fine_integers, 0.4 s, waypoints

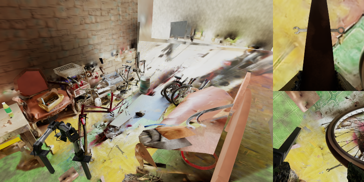R 120 -52 649, -1 1 -100, 96 29 -1, 69. L 529 261 214, 31 4 -95, 17 -98 1, 36. Camera -818 -1054 2013, 84 11 -53, 13 -99 0
12029,-5171,64877,-18615,-25191,-3,6928,52884,26141,21408,-30736,-2706,-4904,3634

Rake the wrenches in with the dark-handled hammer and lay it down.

10652,-3945,62877,-16933,-27421,787,6813,47367,25897,19408,-31324,-2680,-74,0
